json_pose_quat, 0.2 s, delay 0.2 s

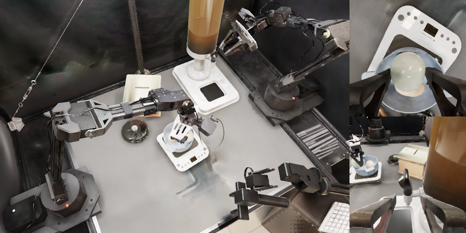R 216 -291 227, 5 90 -43, 100 -6 -1, 37. L 3 0 102, -6 -6 -100, -58 81 -2, 47. Camera -411 264 977, 48 -26 -84, -46 -89 1
{"right": {"position": [0.216, -0.291, 0.227], "rotation": [0.369, -0.618, -0.577, -0.386], "gripper": 0.037}, "left": {"position": [0.003, 0.000, 0.102], "rotation": [0.036, 0.306, -0.951, 0.020], "gripper": 0.047}}

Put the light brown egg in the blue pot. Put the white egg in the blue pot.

{"right": {"gripper": 0.036}, "left": {"position": [0.007, 0.006, 0.068], "rotation": [0.033, 0.310, -0.950, 0.004], "gripper": 0.052}}
